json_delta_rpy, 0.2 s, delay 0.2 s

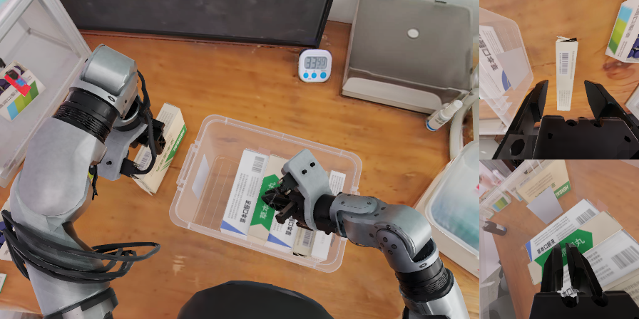R 267 17 114, 18 75 -64, 77 -51 -38, 6. L 304 244 131, -1 1 -100, 16 99 1, 53. Camera 111 31 722, 32 8 -94, 23 -97 0

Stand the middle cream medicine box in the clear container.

{"left": {"position": {"x": -0.7, "y": -0.9, "z": -19.7}, "rotation": {"roll": 0.0, "pitch": 0.0, "yaw": 0.4}}}
